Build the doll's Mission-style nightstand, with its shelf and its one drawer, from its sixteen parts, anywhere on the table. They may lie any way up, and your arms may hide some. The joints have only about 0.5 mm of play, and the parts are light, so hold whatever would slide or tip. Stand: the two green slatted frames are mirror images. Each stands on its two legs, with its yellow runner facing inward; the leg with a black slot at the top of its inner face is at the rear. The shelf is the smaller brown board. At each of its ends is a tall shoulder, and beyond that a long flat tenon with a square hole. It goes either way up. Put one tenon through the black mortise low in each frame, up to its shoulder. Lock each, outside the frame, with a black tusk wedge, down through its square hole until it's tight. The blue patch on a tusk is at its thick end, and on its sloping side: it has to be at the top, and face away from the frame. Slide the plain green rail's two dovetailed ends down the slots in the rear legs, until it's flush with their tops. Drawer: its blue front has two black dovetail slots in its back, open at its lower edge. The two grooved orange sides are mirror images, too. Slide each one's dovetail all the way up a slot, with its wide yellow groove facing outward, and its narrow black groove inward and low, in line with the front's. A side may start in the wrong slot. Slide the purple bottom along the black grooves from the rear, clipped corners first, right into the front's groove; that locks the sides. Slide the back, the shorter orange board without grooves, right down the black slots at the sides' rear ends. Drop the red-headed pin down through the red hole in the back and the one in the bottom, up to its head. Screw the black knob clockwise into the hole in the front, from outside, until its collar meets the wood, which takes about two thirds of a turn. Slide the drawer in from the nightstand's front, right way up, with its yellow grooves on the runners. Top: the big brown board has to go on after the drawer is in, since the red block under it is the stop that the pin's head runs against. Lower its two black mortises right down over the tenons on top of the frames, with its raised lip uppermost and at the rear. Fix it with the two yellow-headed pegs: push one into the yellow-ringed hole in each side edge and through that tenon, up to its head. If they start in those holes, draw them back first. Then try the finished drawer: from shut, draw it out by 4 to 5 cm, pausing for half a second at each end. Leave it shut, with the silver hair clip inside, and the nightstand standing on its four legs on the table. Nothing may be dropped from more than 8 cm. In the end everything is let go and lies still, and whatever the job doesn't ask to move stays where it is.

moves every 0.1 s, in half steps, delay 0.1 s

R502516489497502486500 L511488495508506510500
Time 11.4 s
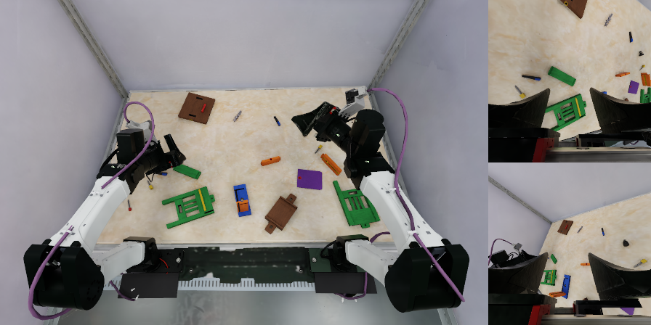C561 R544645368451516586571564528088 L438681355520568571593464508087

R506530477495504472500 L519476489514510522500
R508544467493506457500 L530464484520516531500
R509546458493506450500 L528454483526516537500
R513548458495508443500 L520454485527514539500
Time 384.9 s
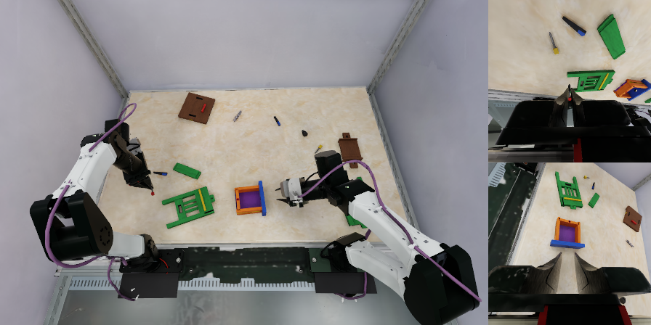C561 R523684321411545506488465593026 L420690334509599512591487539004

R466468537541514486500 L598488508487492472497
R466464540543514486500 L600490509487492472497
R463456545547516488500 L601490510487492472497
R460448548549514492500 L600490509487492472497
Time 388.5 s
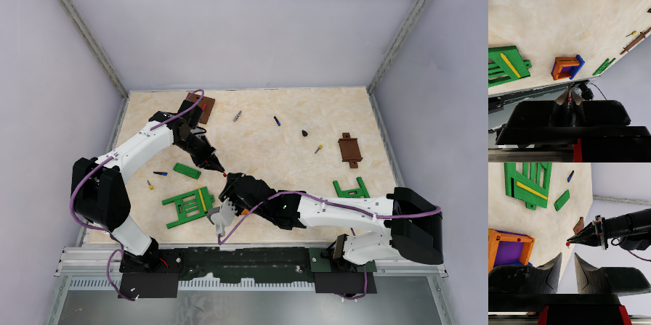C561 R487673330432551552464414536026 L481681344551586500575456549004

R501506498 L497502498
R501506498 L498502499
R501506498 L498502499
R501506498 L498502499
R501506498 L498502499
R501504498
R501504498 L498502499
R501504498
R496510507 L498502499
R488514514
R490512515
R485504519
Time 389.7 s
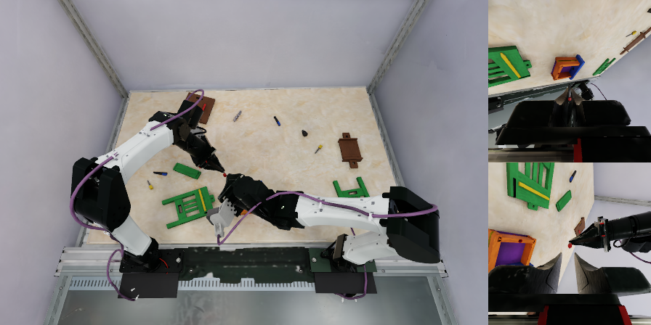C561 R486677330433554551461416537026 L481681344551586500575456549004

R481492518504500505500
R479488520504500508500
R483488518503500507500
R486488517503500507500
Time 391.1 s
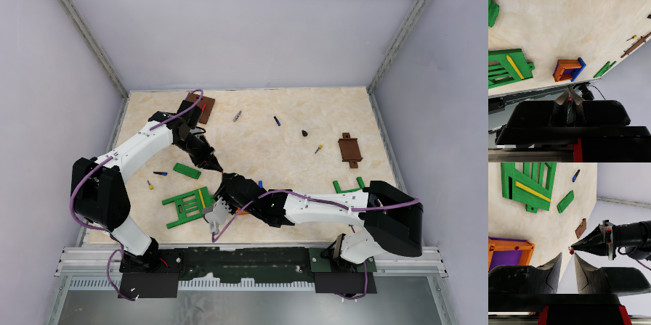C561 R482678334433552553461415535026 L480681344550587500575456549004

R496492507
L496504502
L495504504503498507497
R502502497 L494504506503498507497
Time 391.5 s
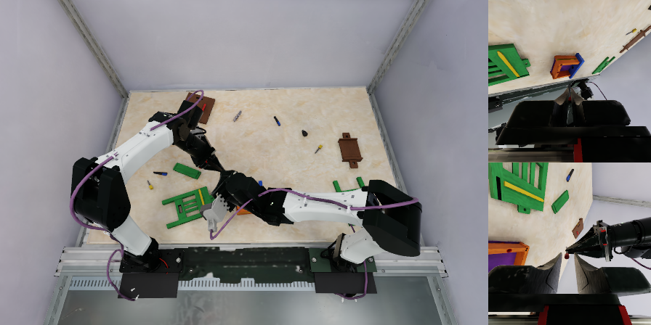C561 R481677335432550554463414534026 L481680343552585499575455549004

R502504497 L494504506503498507497
R504504498 L493504507503498507497
R504504498 L493504507504498505497
R504504498 L496502507
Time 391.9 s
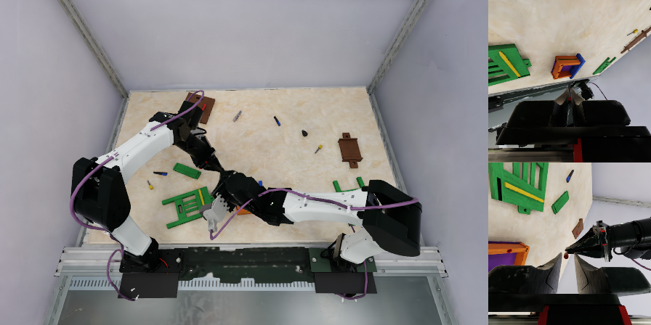C561 R481677335432550553463414534026 L481681343551586499575456549004

R504502498 L497500505
R504502498
R503504499
R503502499 L501496503
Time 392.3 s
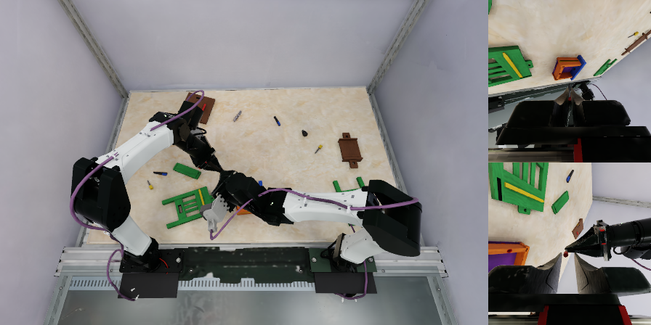C561 R481677335432550553463414534026 L480681343549587500576457549004

R503502499 L502496501
R501506496497498501500 L502496501
R498508492 L502496501
R498508492
R499508494 L502496501
R502508497
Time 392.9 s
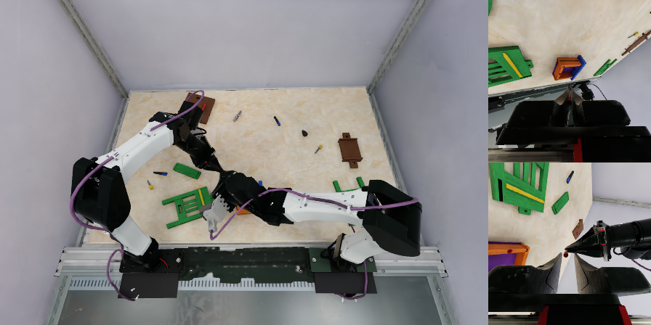C561 R481677335432551552463414535026 L480681343549587500576457549004

R501508498
R501508498
R503508499
R501508498
R501508498
R501506498
R503504499
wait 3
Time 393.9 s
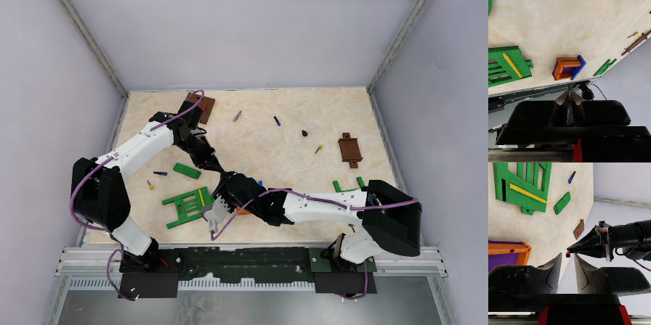C561 R481678334432551552462414535026 L480681343549587500576457549004

hold
hold
hold
R500500500502500501474
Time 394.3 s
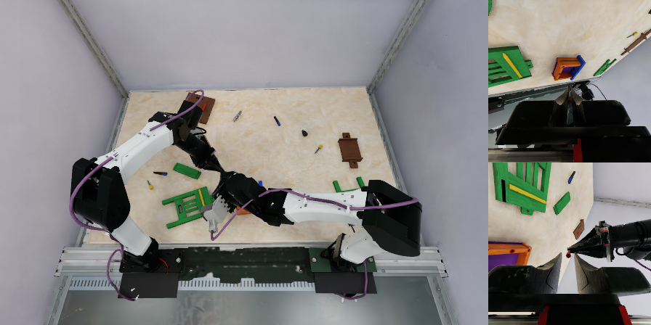C561 R481678334432551552463414535026 L480681343549587500576457549004

R500500500502500501474
R500500500502500501484
R500502500500500500491
R500502500500500500491
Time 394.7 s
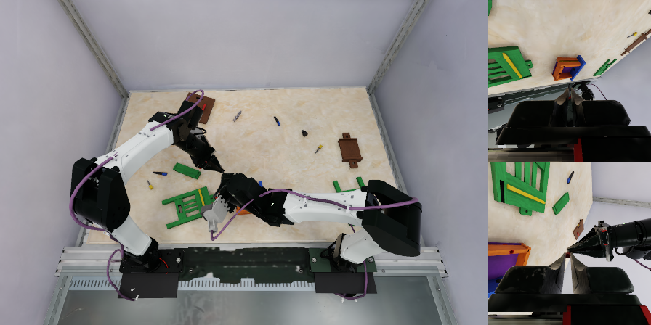C561 R481678334431550553464414535010 L480681343549587500576457549004

R500502500500500500491
hold
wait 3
L500500500498500499516
L502500501498500499516
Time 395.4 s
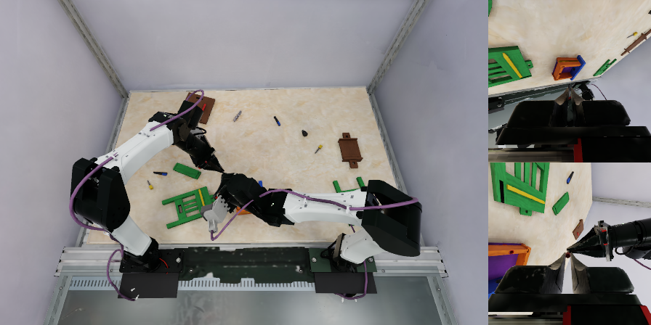C561 R481678334431550553464413535010 L480681343549587500576457549005

L500500500498500499514
hold
hold
hold
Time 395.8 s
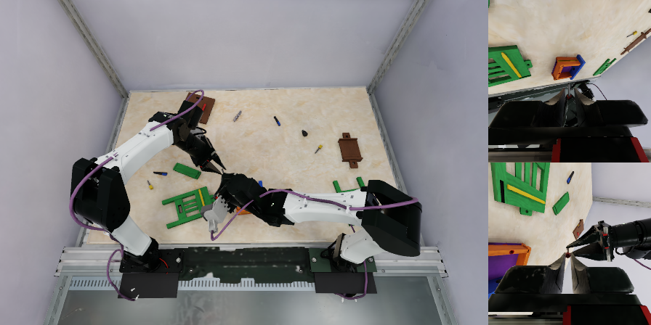C561 R481678334431550553464413535010 L480681343550587500576456549019

hold
L487484501
L474464502
L464444500
L458432498
L468448490
L480468484501506503500
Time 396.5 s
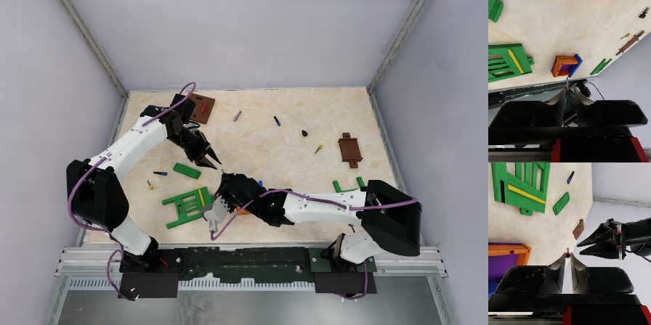C561 R481678334431550553464414535010 L477674345550586502574456551019

L490486483498506503500
L494492487498506503500
L494492491501506503500
L496492495
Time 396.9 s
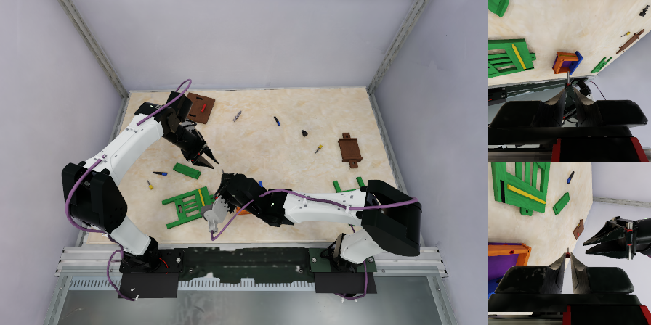C561 R481678334431550553464414535010 L475672344550587500574457551019

L495494497
L497496498
hold
hold
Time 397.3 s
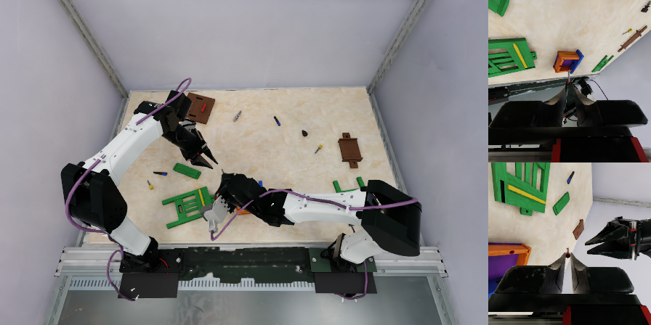C561 R481678334431550553464414535010 L475671343550587499576457549019

hold
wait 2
L499474502
L500448500
L499432497505506496500
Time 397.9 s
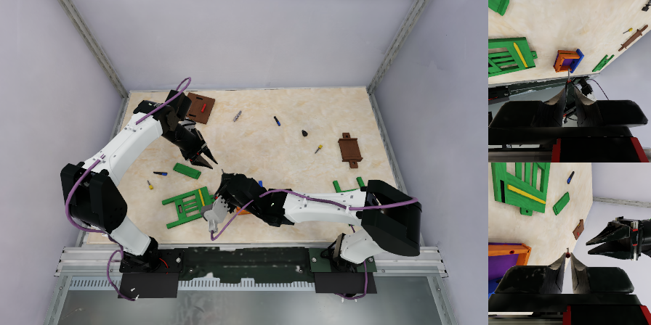C561 R481678334431550553464414535010 L475668344550587500576456548019

L495436489506514494500
L490466479508526491500
L492484473513536487500
L492498473518542483500
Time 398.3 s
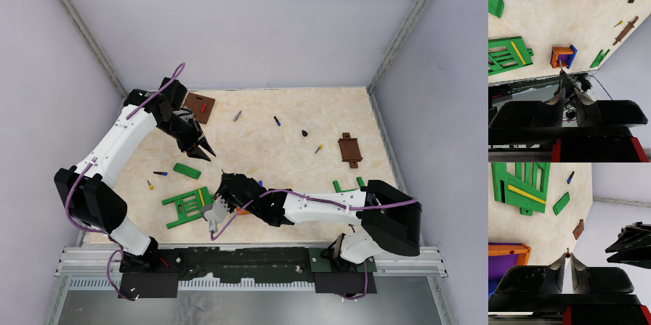C561 R481678334431550553464414535010 L474660344553585502578451538019

L495502475523544480500
L496508473524544478500
L497514476526544476500
L498518484530544477500
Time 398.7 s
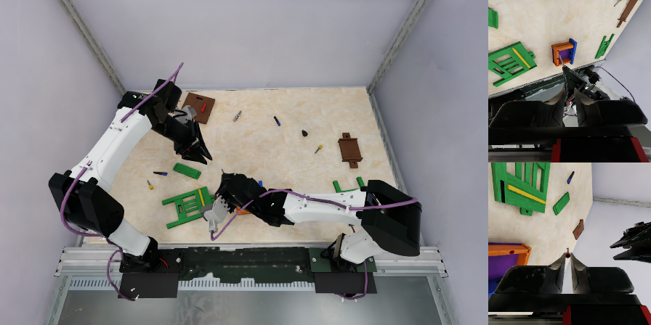C561 R481678334431550553464414535010 L473659341558581500580443519019

L499520487533544476500
L501520488536544476500
L502520489537544474500
L502522489538542472500
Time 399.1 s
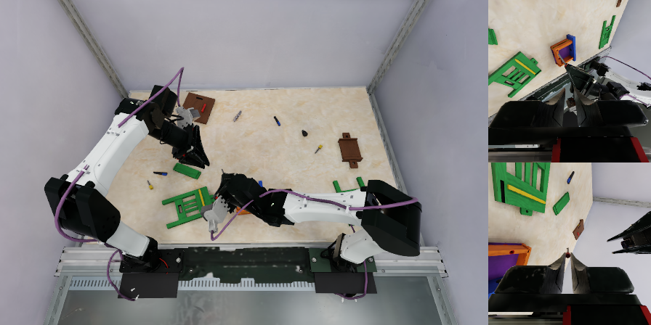C561 R481678334431550553464414535010 L471661338565576499576435496019

L502524489539542473500
L502526489541540472500
L504524491542540473500
L506524492543538471500
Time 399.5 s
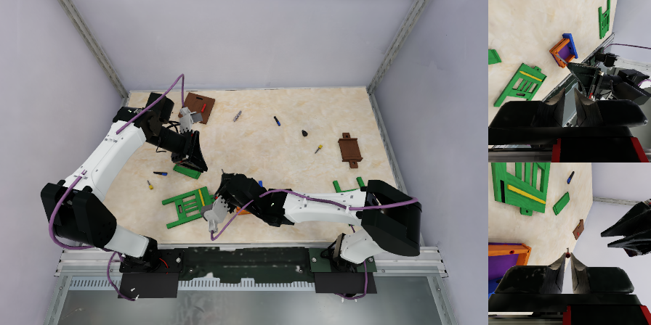C561 R481678334431550553464414535010 L470664335572569499565431468019

L506524492543538471500
R508500496489494491491 L506526492543536471500
R516502491478488483491 L504526493545536472500
R517506485468482476491 L506526492546534471500
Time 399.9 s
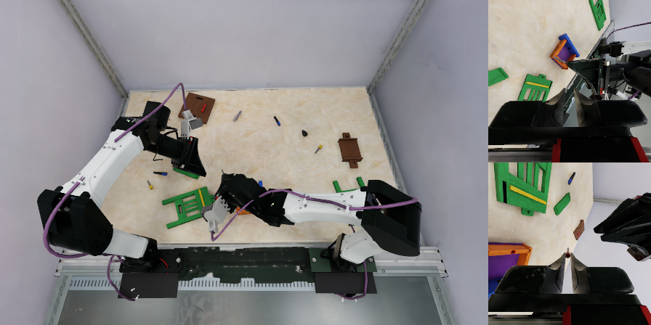C561 R481679334431552550462415536010 L469667334578563499554433449019

R519502482463478475491 L506526492548534472500
R519504475460474473491 L507526490548532472500
R522510467458472469491 L508526491548532472500
R522516464456470468491 L509526489548530472500
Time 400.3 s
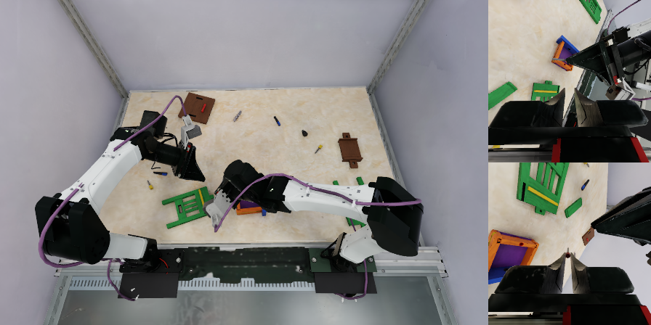C561 R483679334434566536451426546010 L468671332583556500539442429019

R522526460456468465491 L509526489549530470500
R526540457454466462491 L508528488549528470500
R530544455454466462491 L508526488551528471500
R531538453454466462491 L508526488551528471500
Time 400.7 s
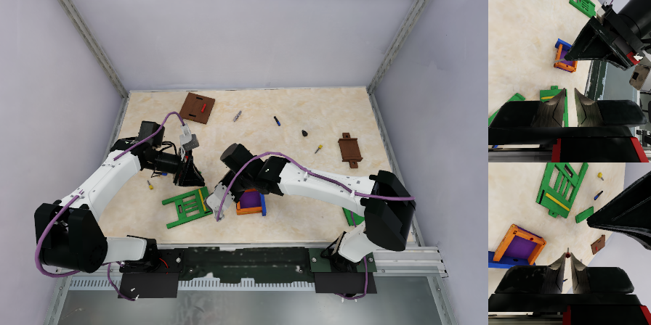C561 R484680333442580513436445554010 L468676330588547501523458412019

R531532453454466464491 L509526487551526471500
R532530452451466465491 L510528485551526471500
R533528450451466465491 L511530483551524471500
R537530448451466465491 L511532483553522471500
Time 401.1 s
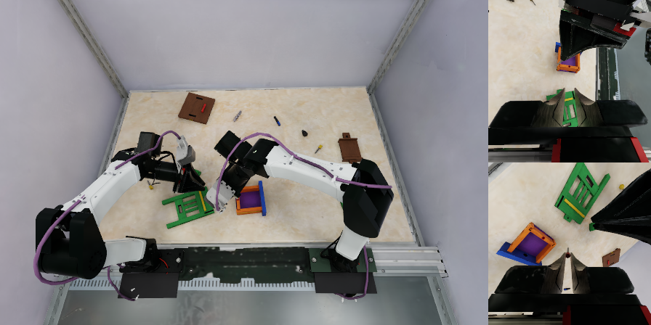C561 R485684331454588491424465554010 L468681328592539500510478403019

R538528446450466467491 L509534482553522471500
R540522447457472471491 L508544488540516476500
R538514451464476478491 L509546494527512482500
R536508454471482483491 L509548497513508485500
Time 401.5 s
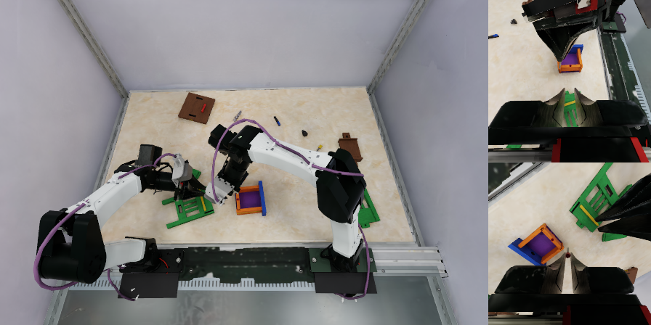C561 R486688329465590474416482551010 L468686327594533501502497400019

R528500458477484487491 L508548496504506486500
R521498466479488491491 L507542493501504488500
R518500469481490492491 L507536490499504487500
R519498472481490492491 L508530488498504489500
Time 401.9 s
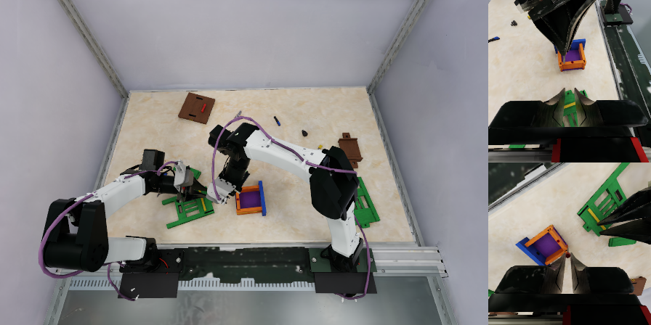C561 R488689327471590466413489547010 L468693328595531501500503400019

R516498472484492492491 L506524487495504489500
R518502473484490492491 L506518484495502489500
R519508472482490491491 L505512482492502490500
R519512472479490491491 L504512479492502490500
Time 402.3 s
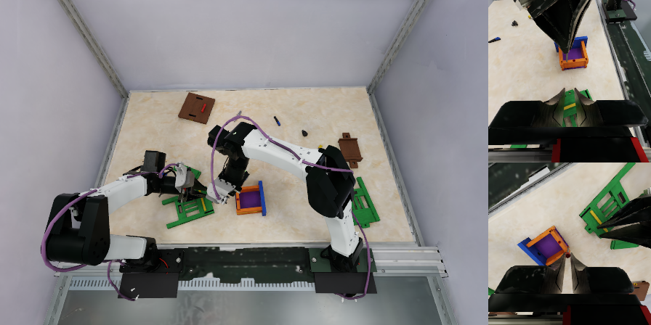C561 R488690327473589464412492546010 L468695329595531502500505400019

R518510473479490491491 L504510479489502491500
R518502473483492493491 L504510479489504491500
R517494475484492494491 L505508482489502491500
R518490473486494496491 L503504488492502494500
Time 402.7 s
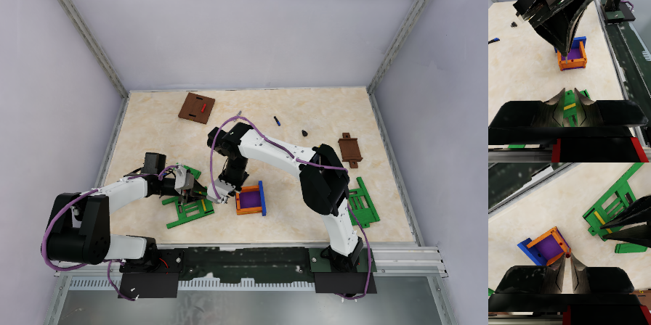C561 R489693327476589460411496545010 L469696327596528500499503400019

R517490475488494497491 L503502492
R515492474486494496491
R516494477489496495491
R512494482491498496491
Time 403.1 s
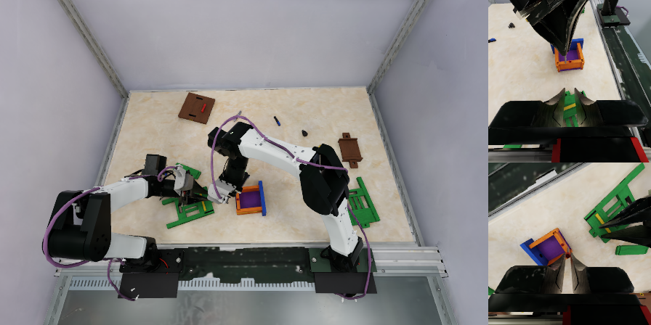C561 R489692325477588458410497543010 L469696326596526499499502400019

R511498488495498497491
R506500494
hold
hold
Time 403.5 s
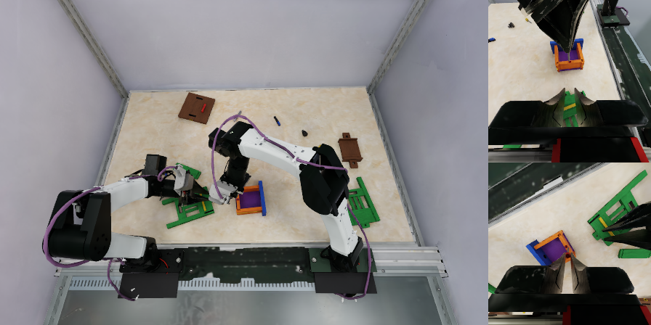C561 R491691323478586455409500542010 L469696326596526499499501400019

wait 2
R502504501
R503506502501500498491
R504508501
R504510501501500496491
R504510501
R504510501
R504510501
R504508501
R504508501
R506508502
R506506502
R506504502
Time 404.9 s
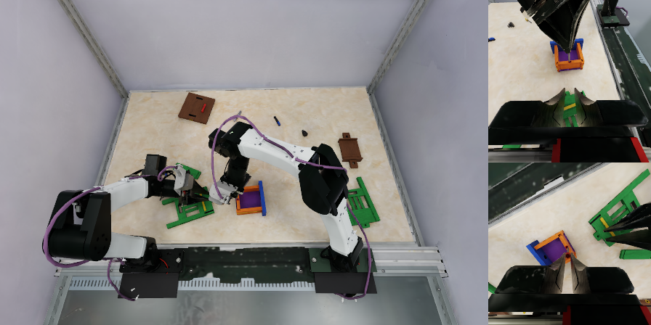C561 R491692323479586454409500542010 L469696326596526499499501400019

R504504501
R504504501
R503504502
hold
hold
